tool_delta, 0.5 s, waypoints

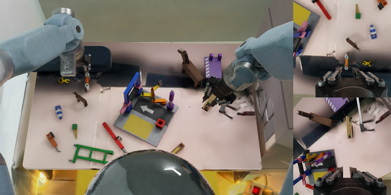R 182 1029 477, -26 96 6, 75 24 -62, 17. L -211 1069 608, 1 98 17, -100 1 -2, 25. Camera 1215, 0 90 43, 100 0 0

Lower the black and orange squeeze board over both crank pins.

R500500500500500500501 L513504603500500500501
